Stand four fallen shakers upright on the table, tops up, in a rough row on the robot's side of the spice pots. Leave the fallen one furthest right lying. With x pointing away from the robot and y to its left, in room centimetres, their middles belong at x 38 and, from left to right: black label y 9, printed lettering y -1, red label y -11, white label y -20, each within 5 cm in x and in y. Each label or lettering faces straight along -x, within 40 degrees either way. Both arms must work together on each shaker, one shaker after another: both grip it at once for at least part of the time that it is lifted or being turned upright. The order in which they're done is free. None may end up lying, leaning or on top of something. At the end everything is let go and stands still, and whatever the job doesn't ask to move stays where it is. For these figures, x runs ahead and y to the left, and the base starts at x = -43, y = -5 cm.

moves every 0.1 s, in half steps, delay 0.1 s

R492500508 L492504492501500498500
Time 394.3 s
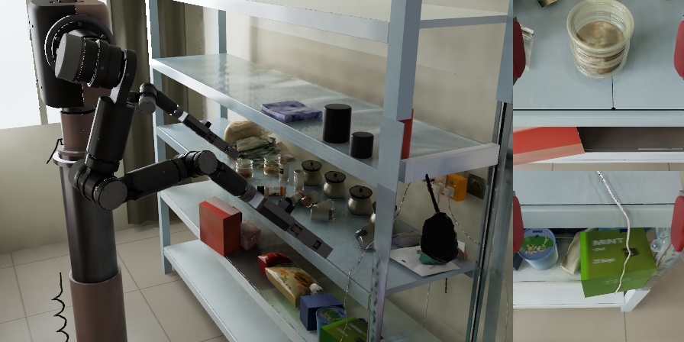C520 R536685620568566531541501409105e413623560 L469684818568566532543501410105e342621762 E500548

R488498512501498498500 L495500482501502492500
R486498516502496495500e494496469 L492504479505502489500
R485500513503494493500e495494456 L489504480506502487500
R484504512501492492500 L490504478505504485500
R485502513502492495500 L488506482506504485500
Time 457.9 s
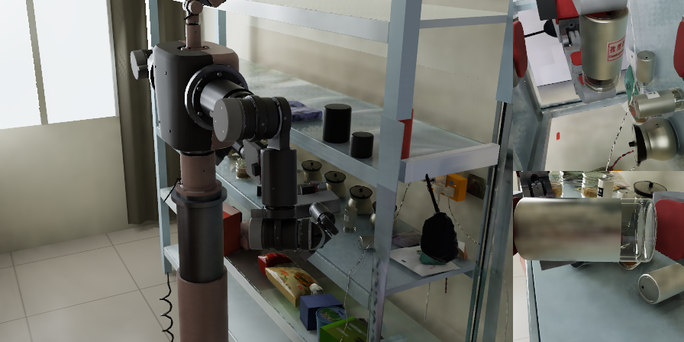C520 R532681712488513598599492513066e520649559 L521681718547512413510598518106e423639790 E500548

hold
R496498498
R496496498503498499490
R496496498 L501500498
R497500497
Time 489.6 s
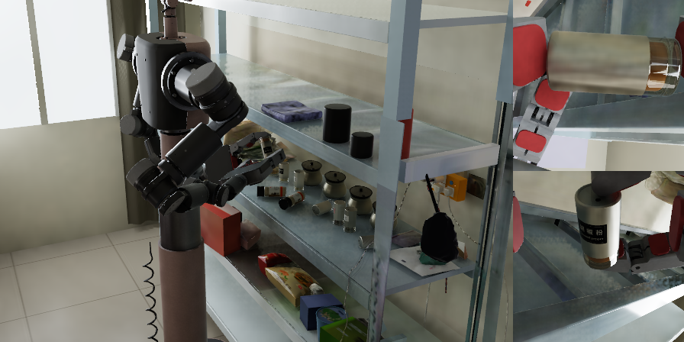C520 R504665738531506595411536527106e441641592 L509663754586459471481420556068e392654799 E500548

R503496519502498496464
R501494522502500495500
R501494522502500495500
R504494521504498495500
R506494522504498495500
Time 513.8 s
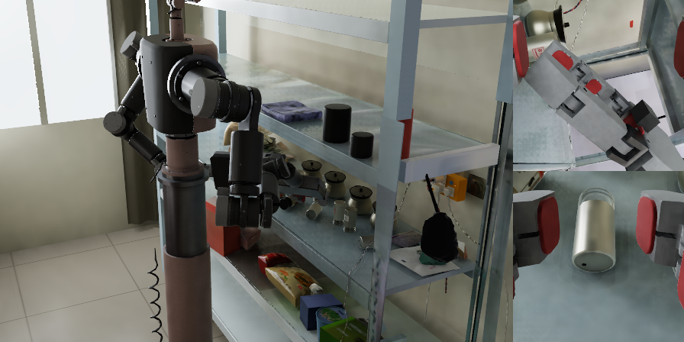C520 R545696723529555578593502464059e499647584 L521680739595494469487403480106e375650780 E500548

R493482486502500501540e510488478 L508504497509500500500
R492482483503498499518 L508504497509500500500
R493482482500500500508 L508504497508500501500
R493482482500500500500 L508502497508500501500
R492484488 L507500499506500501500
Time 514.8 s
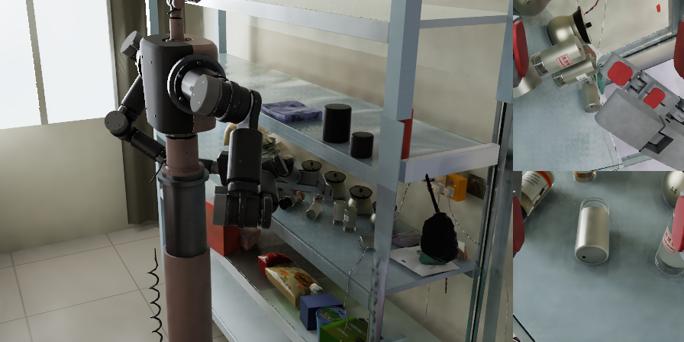C520 R543687713529551581594502465106e498641572 L527683736595504469490411455106e377649773 E500549

R499494473501492494500 L520508494525502502500
R498494475502494495500 L518506493523500502500
R499492473502494496500 L516506494523502502500
R498492475502494496500e507466466 L515504496523502502500
R499494478502494496500 L515504496523502502500
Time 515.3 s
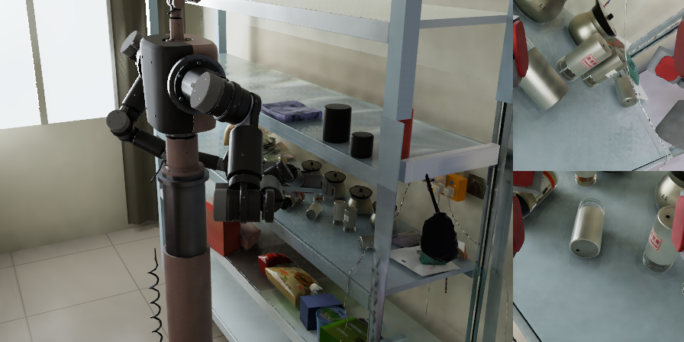C520 R543683707526547584596498471106e499633562 L532687736594515470491424435106e379648768 E500549

R499496478502494496500 L513504495523504503500
R499496478504496495500 L511502494523504503500
R499496482504496495500 L511500496523504502500
R501498483502494496500e498480484 L510502498523504502500
R500496485502494496500e499482487 L508502497525506502500
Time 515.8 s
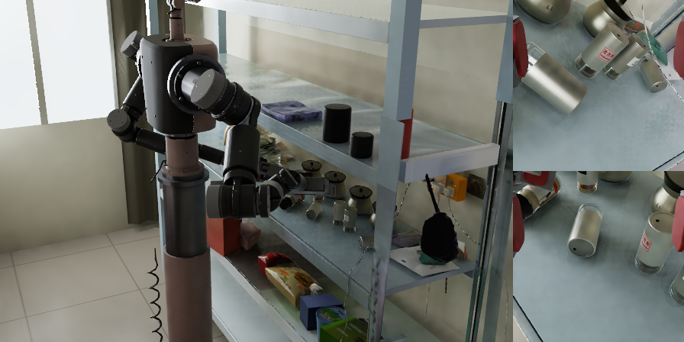C520 R543680702524543587597495475106e496627556 L535688734593524471490441420106e381648766 E500549

R499498487502494495500 L509502495523506502500
R500496489504494495500 L509500495523506502500
R501498487503496497500 L506502496523506503500
R500498489503496497500 L506498496523508502500
R501498492504496495500 L505500498523508502500
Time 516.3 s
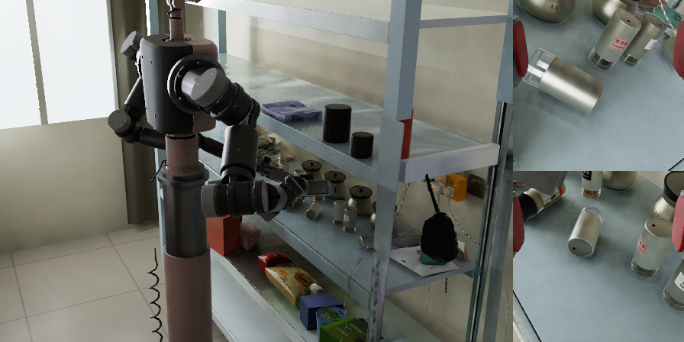C520 R542679699521539590598491481106e494624554 L537689733590533472487460409106e384649767 E500549

R503500493504496495500 L505498498523508502500
R501500492503494497500 L506498496523508503500
R501498494503494497500 L506498496523508503500
R501498494504496495500e484512506 L506498496523510502500
R502500496e484512506 L503498497513506501500
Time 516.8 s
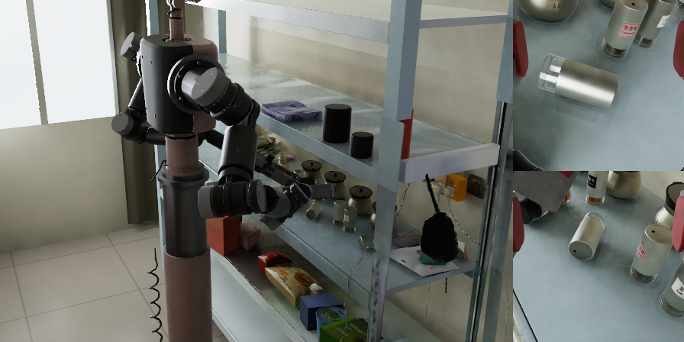C520 R542678697518534592598488485106e492624553 L538689733587542474480481404106e390652772 E500549

R506502496502498496500 L505498498511506500500e515502496
R502498496503496497500 L505502498519508502500e521502496
L503498497510504502500
R502500496501498498500 L503498497510506502500
R502498496502496496500 L504500500517508501500
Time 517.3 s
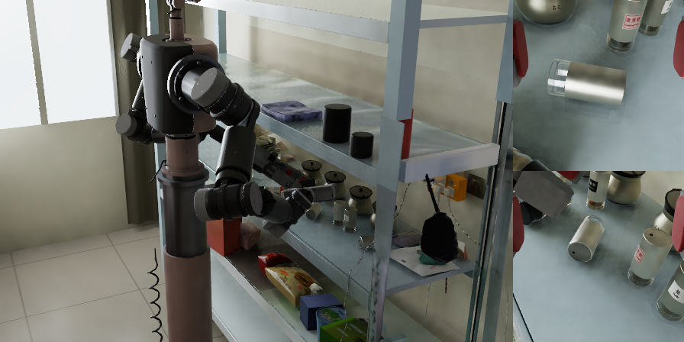C520 R542678696516532593598486488106e490626554 L539689733584547474475493404106e395653774 E500549

R503498499503496497500 L504500500513506501500e513498486
R501498498503496497500e492510508 L503500497508504501500e507496479
R502498495503496497500e492510508 L503500497506502501500
R504498495 L503500497
R503500497502498496500
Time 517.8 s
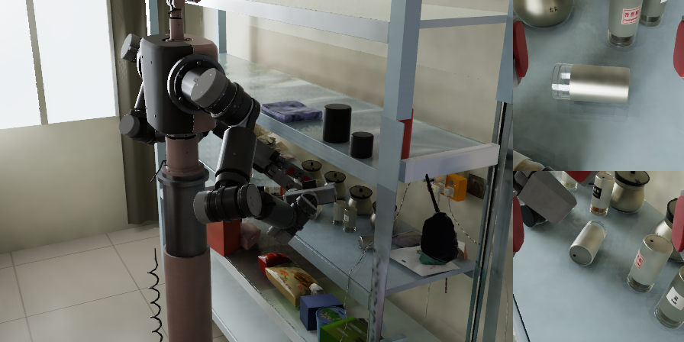C520 R542677695513528595598483491106e489627556 L540689732583550475470502405106e398653773 E500549

R501498498504496495500
R503498497
R503498497 Le498496484
R503498497501500498500 Le497496481
R503498499
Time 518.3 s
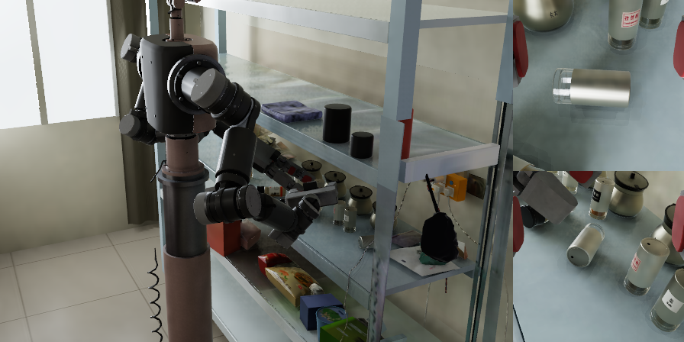C520 R542677694512526596598481492106e489628556 L540688732583550475469503405106e398652771 E500549

hold
hold
hold
hold
hold
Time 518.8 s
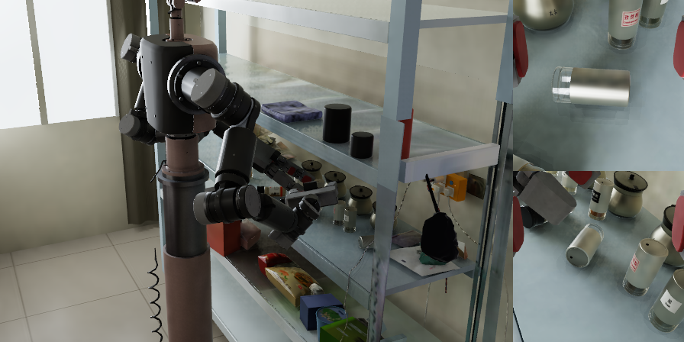C520 R543677694513526596598481492106e489628556 L540689732583550475470503405106e398652771 E500549

hold
hold
L506510501502502501500
L511520500502504501500
L513520501500504500500
L514520504
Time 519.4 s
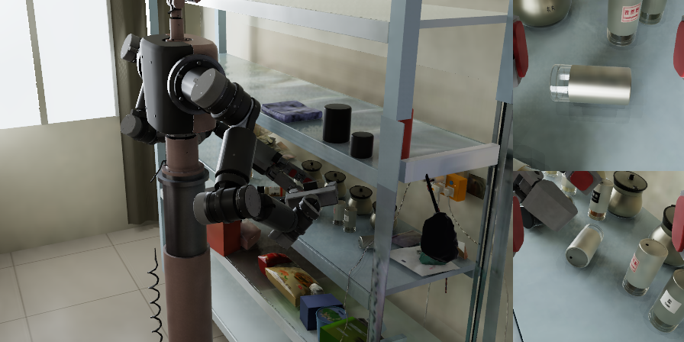C520 R543677694513526596598481492106e489628556 L541691732582551474468503405106e400652772 E500549

L514520504500504500500
L513522501
L511522500502502501500e512500503
L509522500499504502500
L511522500
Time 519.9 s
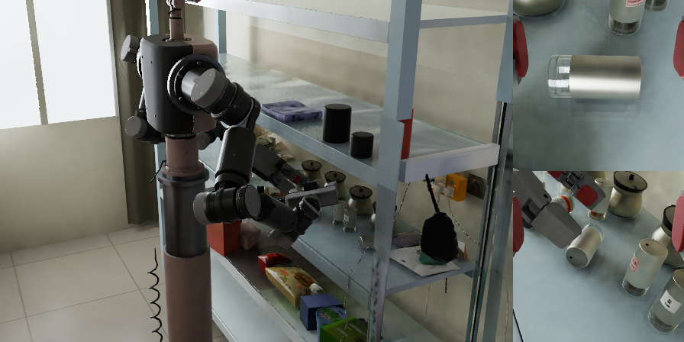C520 R543677694513526596598481492106e489628556 L544697732581551471465502406106e403653775 E500548

L510522502502502501500
L506524501502504501500
L509522500
L506524501
L506524501
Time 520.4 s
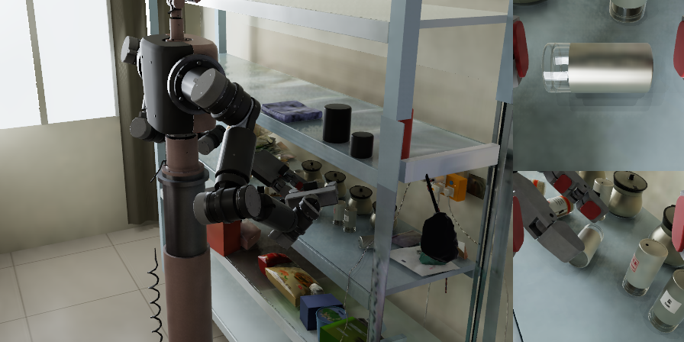C520 R543677694513526596598481492106e489628556 L547704732580552469462503407106e406653778 E500548

L507524499
L505524498
L503520499
L503518499
L503510499500500500460
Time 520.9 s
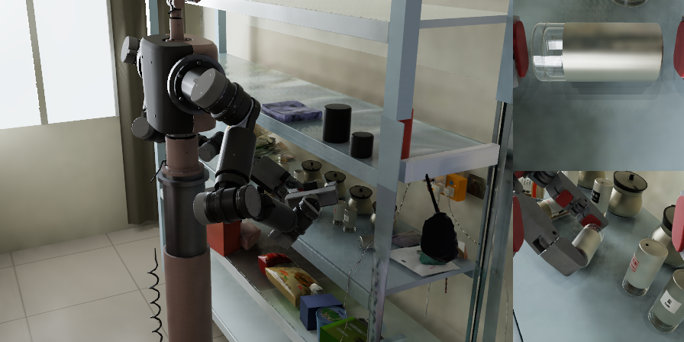C520 R543677694513526596598481492106e489628556 L548710731580552469462502407106e407653777 E500548

L504502500500500500460
R500500511502496501500 L511494500500500500460
R499498522503494499500 L507494499500500500460e511502516
R499498522e509516515 L504484500498500499460e505502518
R500500520503498499500e504516515 L500478500500502500460
